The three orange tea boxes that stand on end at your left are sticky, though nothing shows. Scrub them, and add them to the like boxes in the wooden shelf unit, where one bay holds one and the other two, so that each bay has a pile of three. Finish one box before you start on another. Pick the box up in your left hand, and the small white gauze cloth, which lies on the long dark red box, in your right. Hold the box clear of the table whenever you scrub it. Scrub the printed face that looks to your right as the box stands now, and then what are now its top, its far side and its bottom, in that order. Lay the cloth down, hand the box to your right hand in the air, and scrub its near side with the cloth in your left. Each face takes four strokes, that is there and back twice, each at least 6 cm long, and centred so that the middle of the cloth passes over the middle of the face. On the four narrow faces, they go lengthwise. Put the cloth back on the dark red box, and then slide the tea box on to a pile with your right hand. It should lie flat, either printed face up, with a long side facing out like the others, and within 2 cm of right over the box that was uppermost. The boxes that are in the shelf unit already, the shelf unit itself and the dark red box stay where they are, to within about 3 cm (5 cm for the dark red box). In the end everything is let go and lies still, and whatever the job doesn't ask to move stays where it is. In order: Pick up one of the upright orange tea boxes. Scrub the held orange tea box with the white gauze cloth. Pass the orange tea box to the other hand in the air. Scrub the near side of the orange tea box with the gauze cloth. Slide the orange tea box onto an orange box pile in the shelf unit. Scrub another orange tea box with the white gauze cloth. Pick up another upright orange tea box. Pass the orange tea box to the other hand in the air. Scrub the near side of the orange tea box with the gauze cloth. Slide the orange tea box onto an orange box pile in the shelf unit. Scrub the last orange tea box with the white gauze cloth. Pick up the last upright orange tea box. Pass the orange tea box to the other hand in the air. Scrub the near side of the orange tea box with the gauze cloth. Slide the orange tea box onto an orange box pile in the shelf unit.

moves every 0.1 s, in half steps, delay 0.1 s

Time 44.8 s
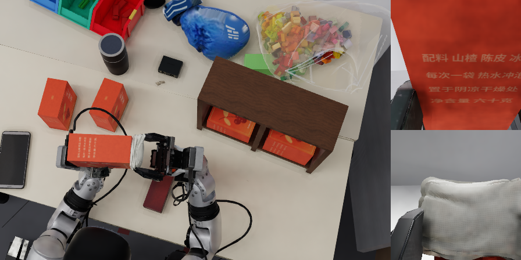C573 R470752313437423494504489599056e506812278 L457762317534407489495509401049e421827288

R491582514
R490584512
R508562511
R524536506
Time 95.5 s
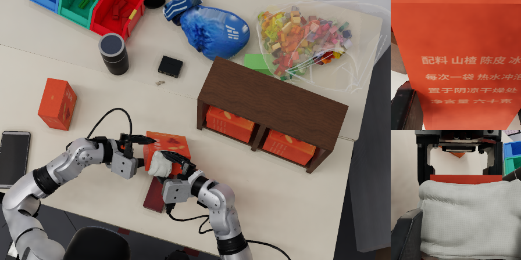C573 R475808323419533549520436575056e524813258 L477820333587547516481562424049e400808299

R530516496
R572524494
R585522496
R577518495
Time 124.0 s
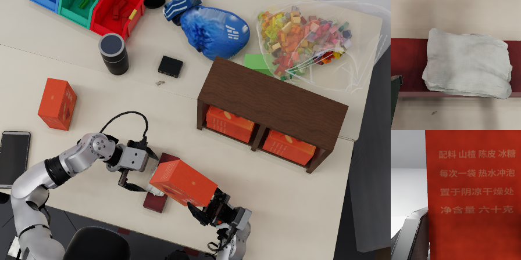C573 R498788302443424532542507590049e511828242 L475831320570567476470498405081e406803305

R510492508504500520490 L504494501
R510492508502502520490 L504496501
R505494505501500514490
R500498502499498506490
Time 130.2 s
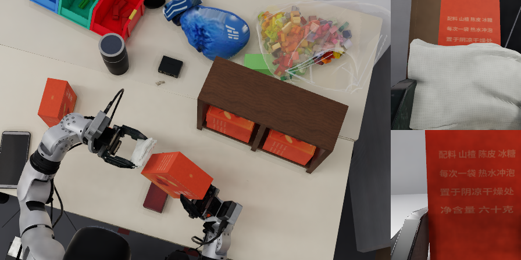C573 R494787306454417532542511590049e506830245 L476776319591482461459482411055e409803306

R496500501 L507486495495504493490
L502488498497502494490
L500492498
L500494498
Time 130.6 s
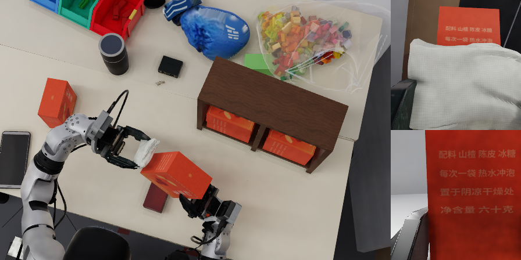C573 R494787306454417532542511590049e505830246 L477775319590479461457482411055e410804306

L499494496
L499494496
L499496496
hold
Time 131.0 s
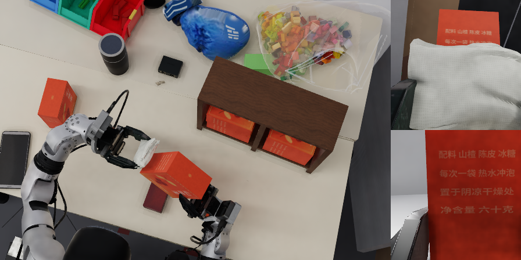C573 R494787306454417532542511590049e505830246 L477775319589478461457481412055e410804306

hold
hold
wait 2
L494530499
L489560498
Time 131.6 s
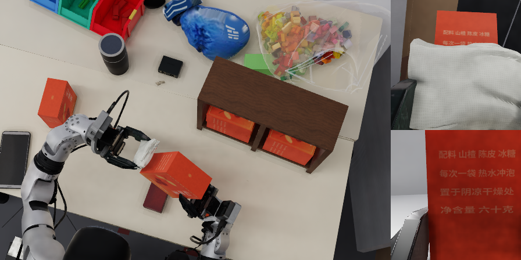C573 R494787306454417532542511590049e505830246 L477775318589477460456481412055e410805305

L491562498
L503546493
L512532489
L528500486
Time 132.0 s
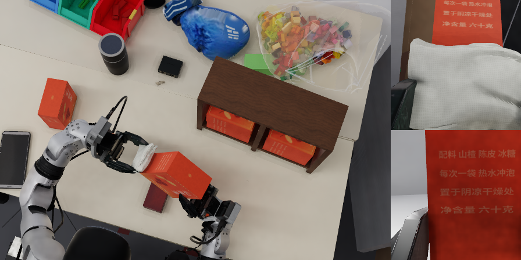C573 R494787306454417532542511590049e505830246 L476783317589477460456482412055e409808303

L540466484
L532466488
L533464483497504505490
L538456486497502505490
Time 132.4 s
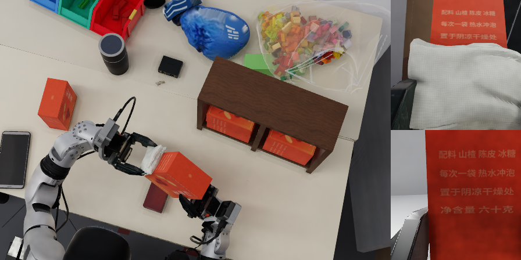C573 R494787306454417532543511590049e505830246 L481777316589477461457484411055e413806305

L544446483
L544448483495502505490
L544448485493502505490
L533466492493502505490
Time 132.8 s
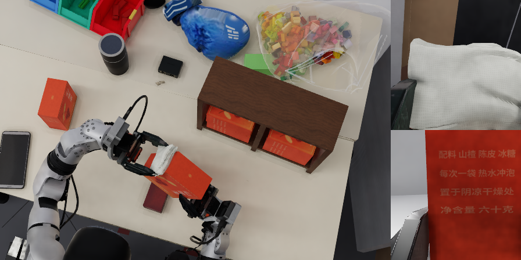C573 R494787306454417532543511590049e505830246 L488765313589477460456485411055e418802308

L502516502495500505490
L474558513495500505490
L476554511
L475556509
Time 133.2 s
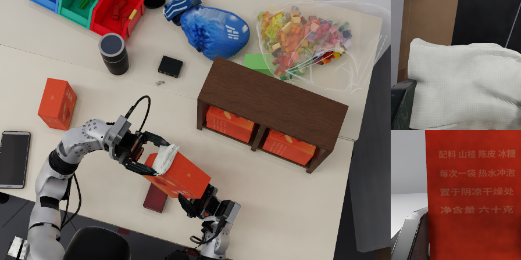C573 R493787306453418532542511590049e505830246 L486768314589476460456482412055e417803308

L469564510
L462572514
L462574514
L460574514
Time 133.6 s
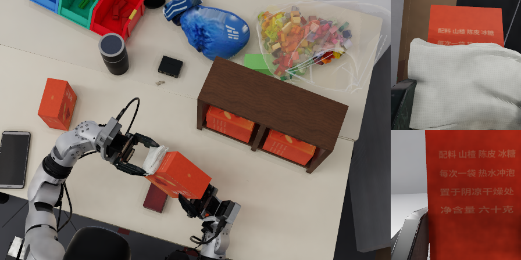C573 R493787306453418532542511590049e505830246 L480778315588475460455482412055e412808305

L473556509
L504510501
L531468492
L531468490
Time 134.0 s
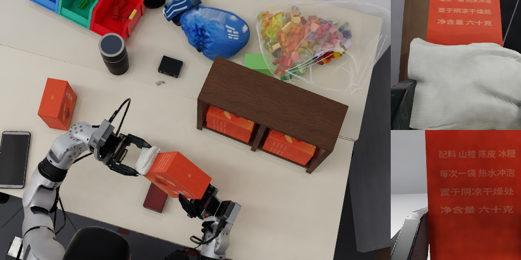C573 R494787306454417532543511590049e505830246 L479781317589477461457484411055e411809303

L534462485497502505490
L538454486
L544446483
L544448483495502505490
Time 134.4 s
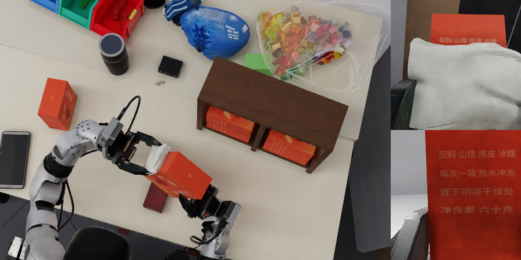C573 R494787306454417532543511590049e505830246 L485771314589477461457485411055e416804307

L546448487495502505490
L533466492495502505490
L502518502495502505490
L474560511495500507490
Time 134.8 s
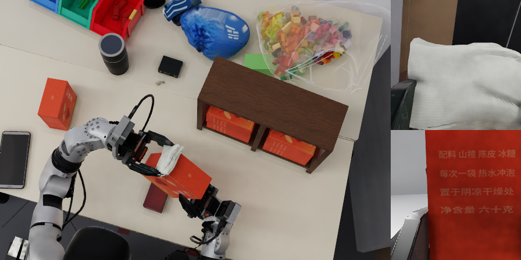C573 R493787306454417532542512590049e505830246 L490764313589477460456484412055e420800309

L475554509
L475556509
L469562510
L462572514
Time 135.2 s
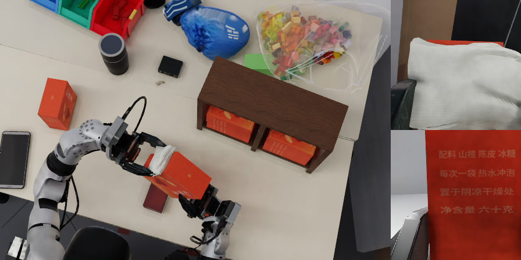C573 R493787306454417532542511590049e505830246 L484773314589476460456482412055e415805306

L462574514
L460574514
L474556511
L476524515
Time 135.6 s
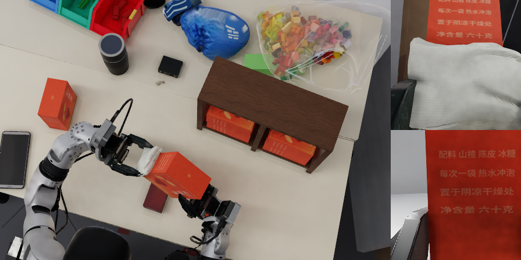C573 R493787306453418532542511590049e505830246 L477783316588476460456483412055e410809303

L473498520
R510500498502512489490 L465508521507492517490
R522502496504524479490 L465526519514488528490
R528506499504534471490 L476552511520486539490
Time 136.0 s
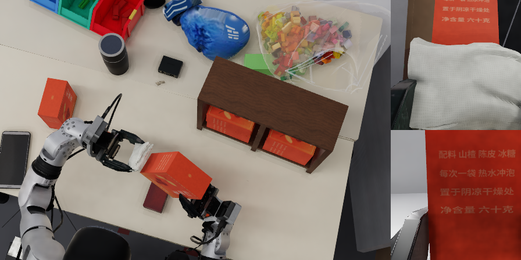C573 R495786305451419533547508588049e506830245 L471784320591485462460485410055e406808302

R531510500502536471490 L487568507520486541490
R529512504500536469490 L498584502519488545490
R530514506500538469490 L506592501519490547490
R527516511498536470490 L512596500519492545490
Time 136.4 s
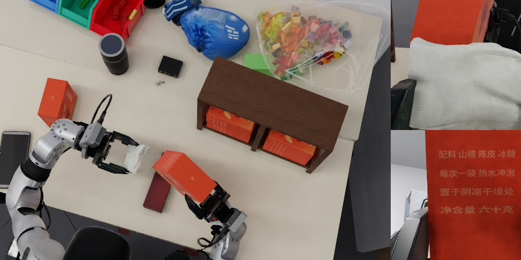C573 R499788306445428541564495577049e509829244 L470795320594510467468489406055e402805301

R525516511499534472490 L514600499517494544490
R520514510498526478490 L510578500513494534490
R520514510498524478490 L513578502512496532490
R521516512498526478490 L517582503513498534490
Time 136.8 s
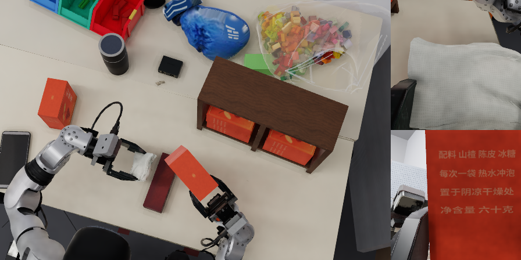C573 R501790308442436550573485566049e510828243 L473808319590532471472492404055e402805301

R518516511496524478490 L515578503512498532490
R517516513498526478490 L517578503515500534490
R517516513495526476490 L519584502515502536490
R516514511498524478490 L519576502512502532490
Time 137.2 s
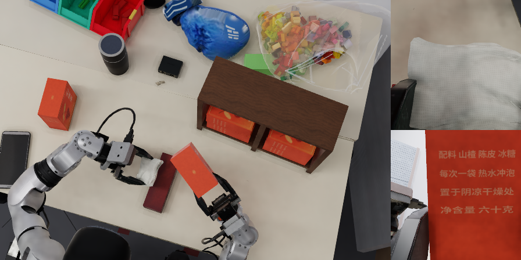C573 R503792310441444558579475556049e511828242 L477820318582549472470496405055e405806303

R517516513495526476490 L515580505512502532490
R517516515497528474490 L517584505515502536490
R517514513498524478490 L513568504514502528490
R514512511497524476490 L507558505508498519490
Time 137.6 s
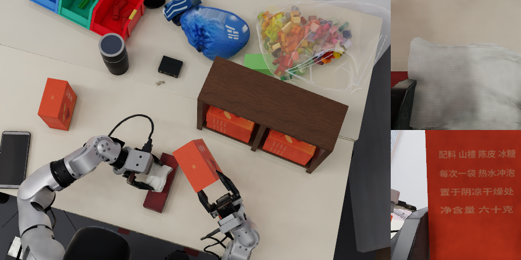C573 R505795312442452566581467547049e512827241 L480831317573563474467498405055e409807304

R515514515497528472490 L507552505504496509490
R516516517495532466490 L509544502
R514516518497532464490 L507534503
R514516518497532462490 L503520504502500502528
